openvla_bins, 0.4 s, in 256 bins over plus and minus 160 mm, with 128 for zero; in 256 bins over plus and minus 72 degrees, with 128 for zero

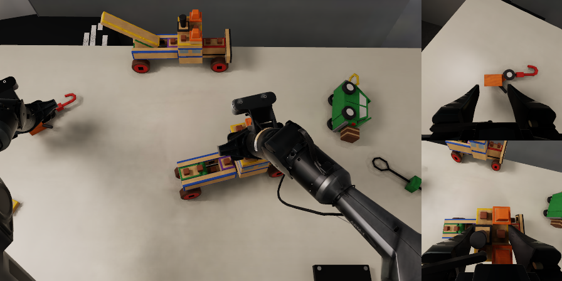R 84 -1 761, -14 -5 99, 97 -20 13, 63. L -453 -48 899, -27 2 96, 84 -48 25, 58. Camera 865, 1 -43 -90

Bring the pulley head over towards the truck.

127 131 134 129 127 128 130 128 128 128 128 128 128 151
